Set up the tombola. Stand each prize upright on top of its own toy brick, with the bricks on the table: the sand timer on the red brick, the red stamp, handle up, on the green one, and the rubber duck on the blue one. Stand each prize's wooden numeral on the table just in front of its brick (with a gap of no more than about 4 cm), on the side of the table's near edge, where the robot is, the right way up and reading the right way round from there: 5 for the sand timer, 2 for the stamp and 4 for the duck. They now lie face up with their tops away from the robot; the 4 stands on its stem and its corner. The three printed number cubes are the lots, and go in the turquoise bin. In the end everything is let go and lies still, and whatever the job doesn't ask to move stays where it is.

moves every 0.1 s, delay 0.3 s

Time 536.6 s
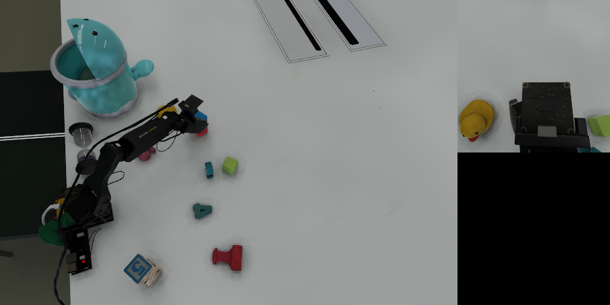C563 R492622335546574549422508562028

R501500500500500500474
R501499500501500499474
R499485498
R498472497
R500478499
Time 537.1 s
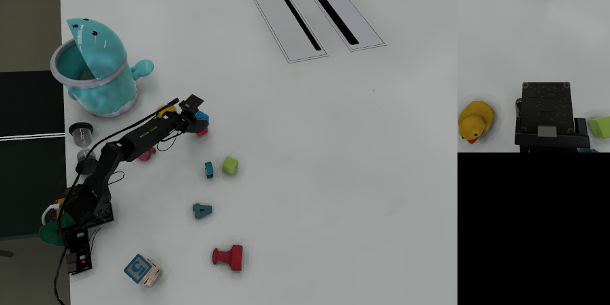C563 R492622335546574549422508562026

R501491501
hold
hold
R506499495500504500490
R511498490500507500490
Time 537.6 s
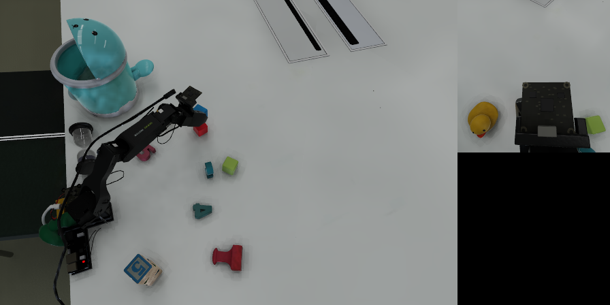C563 R491616335546574549422508561026

R516497482500511500490
R521496476500515500490
R521496472500516500490
R521496470501517500490
R513497479501512500490
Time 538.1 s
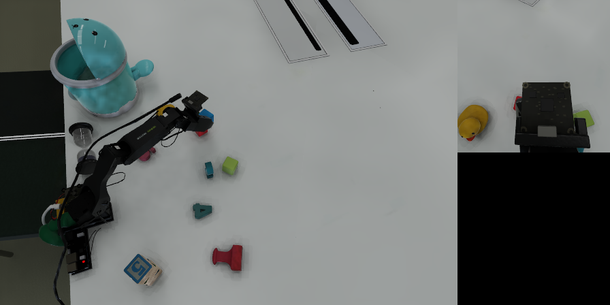C563 R497615329551574543430508571026

R511499478500511500490
R514500470500515500490
R511499478500512500490
R509502478501511500490
R511505469501515500490
